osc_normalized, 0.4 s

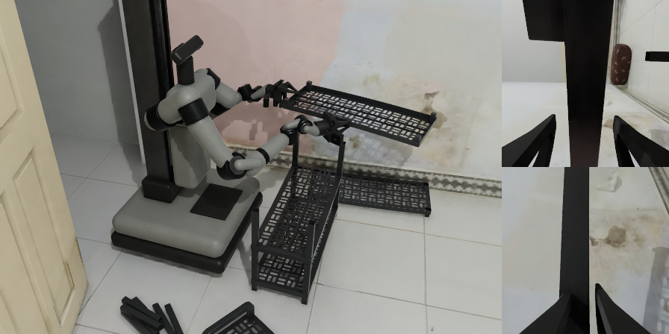R 535 221 520, 79 62 0, 0 0 -100, 17. L 297 357 522, 97 -24 0, 0 0 -100, 49. Camera 732 -1462 1451, -27 78 -56, 94 33 0

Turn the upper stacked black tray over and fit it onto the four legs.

[0.002, 0.002, -0.002, 0.000, 0.000, 0.000, 1.00, -0.048, 0.015, -0.002, -0.004, -0.003, 0.002, -0.09]
